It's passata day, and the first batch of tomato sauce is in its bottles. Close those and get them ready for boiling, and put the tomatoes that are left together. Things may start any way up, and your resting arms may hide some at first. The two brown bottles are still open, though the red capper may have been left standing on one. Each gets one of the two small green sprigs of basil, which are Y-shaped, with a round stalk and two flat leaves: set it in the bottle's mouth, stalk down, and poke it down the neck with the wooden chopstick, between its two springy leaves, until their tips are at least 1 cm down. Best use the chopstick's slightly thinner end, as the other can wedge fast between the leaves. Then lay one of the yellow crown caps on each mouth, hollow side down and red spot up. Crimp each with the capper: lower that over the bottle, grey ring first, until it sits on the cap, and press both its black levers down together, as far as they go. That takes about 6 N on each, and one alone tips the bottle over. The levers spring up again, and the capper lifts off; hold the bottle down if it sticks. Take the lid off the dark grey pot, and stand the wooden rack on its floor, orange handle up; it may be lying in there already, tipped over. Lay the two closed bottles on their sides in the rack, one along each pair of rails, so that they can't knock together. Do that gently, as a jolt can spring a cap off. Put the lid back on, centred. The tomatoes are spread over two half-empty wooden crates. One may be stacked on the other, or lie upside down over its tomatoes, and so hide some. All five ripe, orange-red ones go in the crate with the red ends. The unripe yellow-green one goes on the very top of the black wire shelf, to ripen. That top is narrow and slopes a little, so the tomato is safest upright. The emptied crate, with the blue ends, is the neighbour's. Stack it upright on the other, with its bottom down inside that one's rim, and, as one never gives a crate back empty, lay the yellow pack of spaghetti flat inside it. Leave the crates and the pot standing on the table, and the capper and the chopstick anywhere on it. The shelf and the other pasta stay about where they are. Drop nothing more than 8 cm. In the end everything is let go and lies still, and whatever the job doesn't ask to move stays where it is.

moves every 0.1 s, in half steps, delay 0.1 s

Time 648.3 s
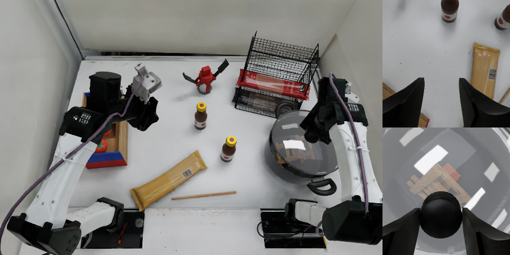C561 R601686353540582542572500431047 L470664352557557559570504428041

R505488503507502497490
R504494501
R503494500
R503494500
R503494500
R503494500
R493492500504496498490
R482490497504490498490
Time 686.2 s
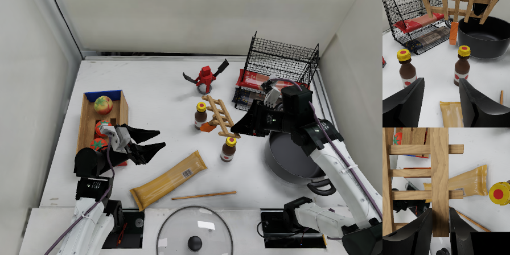C561 R531668345424546546561575526018 L476671335585482549550500413040

R406482495478484560490
R413484495480484557490
R430476495488486548490
R440468495493486544490
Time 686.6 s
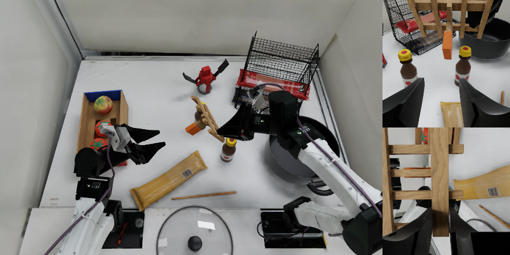C561 R521672345414536537543590512018 L476671335585482550550500414040

R449464493499488540490
R452472491498488538490
R458478487499488533490
R464478489499488529490
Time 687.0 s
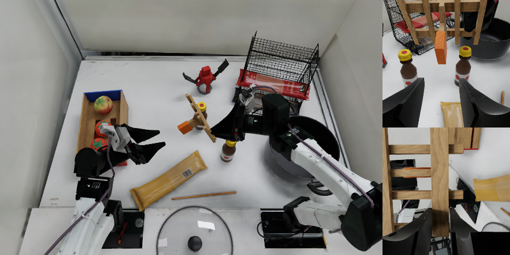C561 R516672345410528533531595507018 L476671335585482550550500414040

R471474489506490523490
R474476489506490523490
R473480486504490522490
R471486485501490523490
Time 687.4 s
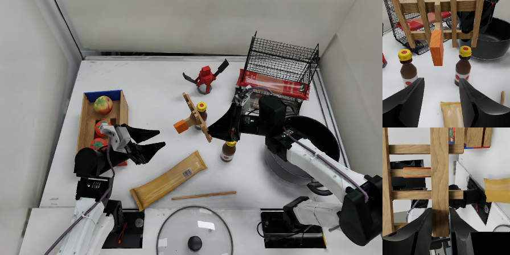C561 R513672346407521531523597503018 L476671335585482550550500414040

R476486486503490519490
R481482485507492517490
R488478486510492514490
R488480486511492512490
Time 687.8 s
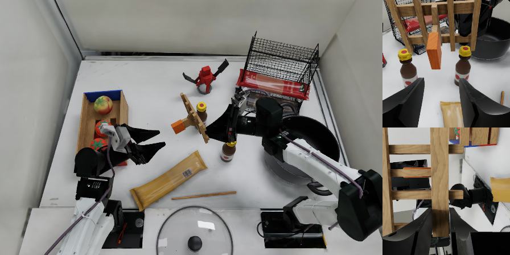C561 R511672346406519529519598499018 L476671335585482550550500414040

R490482486509492511490
R490484486509492511490
R490484486509492511490
R490486486510494510490
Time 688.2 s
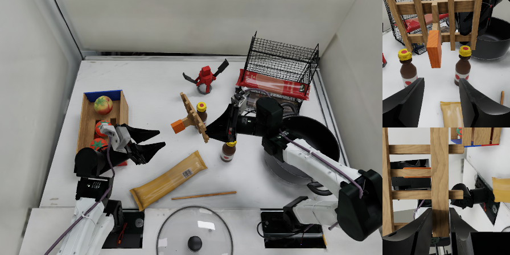C561 R511672346406518529519598500018 L476671335585482550550500414040

R490486486510494510490
R489486488510494510490
R492486487510494510490
R491486489510494510490
R491486489510494510490
R491486489510494510490
R491488489510494510490
R491488489510494510490
R491488489509494509490
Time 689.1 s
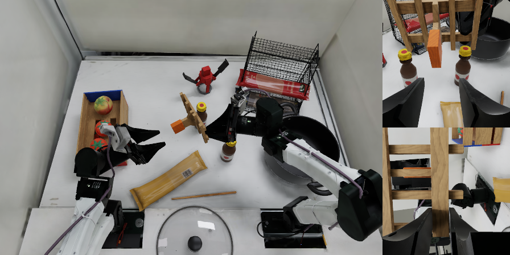C561 R511672345406517528518598500018 L476671335585482550550500414040

R492486490509494509490
R492486490509494509490
R494486491509496509490
R493486493509496509490
R493488493509496509490
R493486493509496509490
R493488493509496509490
R494488491507496507490
